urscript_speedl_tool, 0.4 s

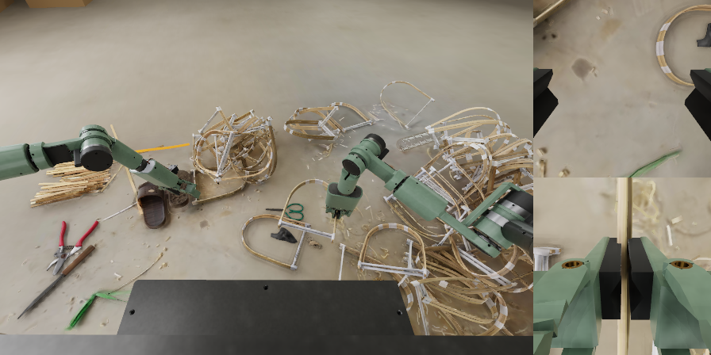R 252 770 499, 11 97 20, 97 -6 -25, 4. L -258 671 514, 41 89 19, 87 -32 -38, 74. Base. Camera 899, 0 75 66, 100 0 0

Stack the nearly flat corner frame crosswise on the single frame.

speedl(in_tool([-0.181, -0.197, -0.030, 0.07, 0.04, 0.14]), a=5) # right
rq_move(255) # right
speedl(in_tool([0.000, 0.000, 0.000, 0.00, 0.00, 0.00]), a=5) # left
rq_move(2) # left
set_base([0.000, 0.000, 0.000])
